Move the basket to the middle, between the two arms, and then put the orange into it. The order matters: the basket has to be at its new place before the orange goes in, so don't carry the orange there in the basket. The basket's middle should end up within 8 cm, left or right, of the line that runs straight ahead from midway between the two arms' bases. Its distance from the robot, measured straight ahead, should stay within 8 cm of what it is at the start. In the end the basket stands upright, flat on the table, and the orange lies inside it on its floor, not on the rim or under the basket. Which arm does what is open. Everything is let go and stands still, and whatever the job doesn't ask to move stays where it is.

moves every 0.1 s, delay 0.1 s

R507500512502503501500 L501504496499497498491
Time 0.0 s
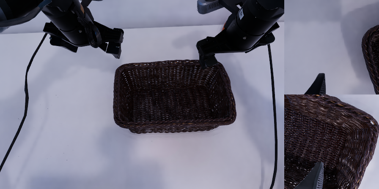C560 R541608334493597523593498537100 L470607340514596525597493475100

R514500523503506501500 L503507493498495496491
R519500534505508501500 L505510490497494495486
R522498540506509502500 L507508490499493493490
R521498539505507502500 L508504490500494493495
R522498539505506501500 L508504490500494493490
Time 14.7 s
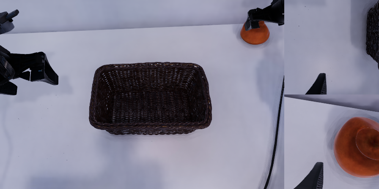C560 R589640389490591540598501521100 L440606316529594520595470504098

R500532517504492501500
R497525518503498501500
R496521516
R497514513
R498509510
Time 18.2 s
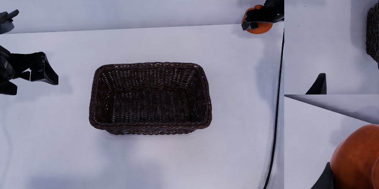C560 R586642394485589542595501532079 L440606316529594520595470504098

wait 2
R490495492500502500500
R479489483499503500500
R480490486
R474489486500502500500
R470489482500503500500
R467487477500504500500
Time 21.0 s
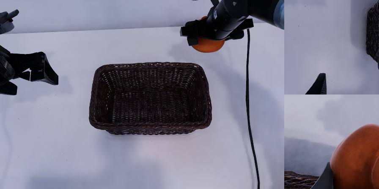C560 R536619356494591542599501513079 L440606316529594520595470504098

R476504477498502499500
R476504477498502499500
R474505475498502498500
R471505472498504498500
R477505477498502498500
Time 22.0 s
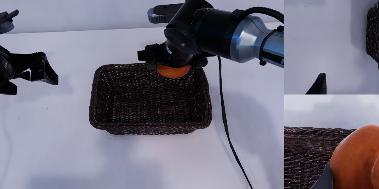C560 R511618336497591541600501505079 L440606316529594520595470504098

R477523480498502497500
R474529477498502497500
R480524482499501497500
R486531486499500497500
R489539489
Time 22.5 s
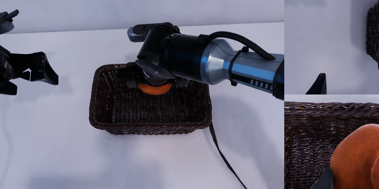C560 R502624329498591540600501502079 L440606316529594520595470504098

R490546489
R493539490
R495535493
R498531496
R500530497
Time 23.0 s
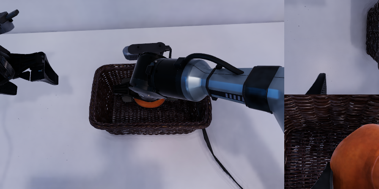C560 R499636327499591541600500501079 L440606316529594520595470504098

R501529496
R501526495499499498500
R501522495499499498500
R501520495499498497500
R501520495499498497500
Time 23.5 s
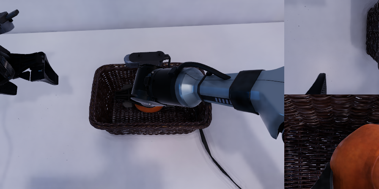C560 R499642327499591541600501500079 L440606316529594520595470504098

R502520495499498497500
R502520495499498497500
R502517495498498497500
R502514495498498497500
R502512495499498497500
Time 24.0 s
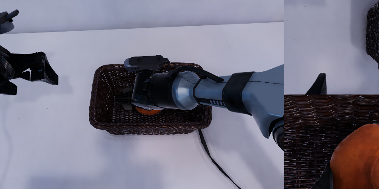C560 R499646328500591541600500501079 L440606316529594520595470504098

R502511495
R502511495
R502511494498499498500
R502510495
R502506497
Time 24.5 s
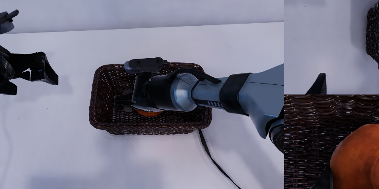C560 R500648327500592540600499502079 L440606316529594520595470504098

R501503498
hold
hold
hold
R500500500500500500521
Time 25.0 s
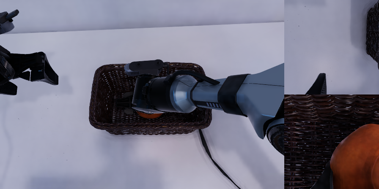C560 R500648326501592540600498502079 L440606316529594520595470504098

R500500500500500500521
R500500500500500500512
hold
hold
hold
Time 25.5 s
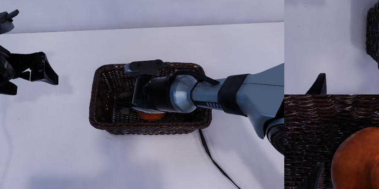C560 R500648326501592540600499502099 L440606316529594520595470504098

R500487499
R500474498
R500456497
R500442496
R505437492
R510438487
R519444479
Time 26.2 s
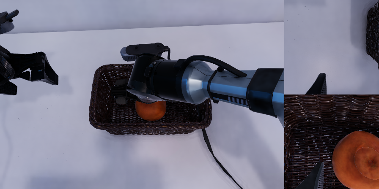C560 R499630325499591540600500502099 L440606316529594520595470504098

R525449474
R530455469
R535460466
R525475475
R515488486
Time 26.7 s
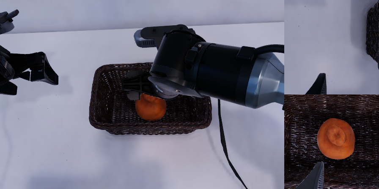C560 R508610315499591541600500502099 L440606316529594520595470504098

R507497494
R504500497
R503499497
R503498497
R502499498
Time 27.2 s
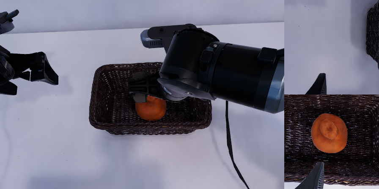C560 R511609313499591540600500502099 L440606316529594520595470504098

R501499499
hold
hold
hold
hold
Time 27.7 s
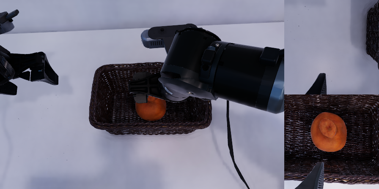C560 R511608312500592540600499502099 L440606316529594520595470504098

hold
hold
hold
hold
hold
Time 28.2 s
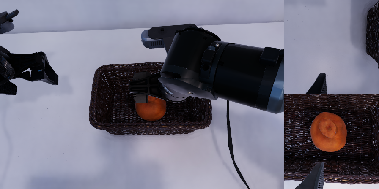C560 R511608312500592540600499502099 L440606316529594520595470504098

hold
hold
hold
hold
hold
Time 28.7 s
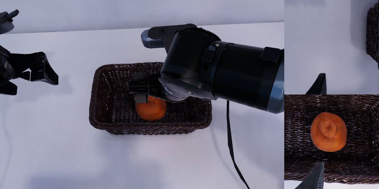C560 R511608312500592540600499502099 L440606316529594520595470504098

done
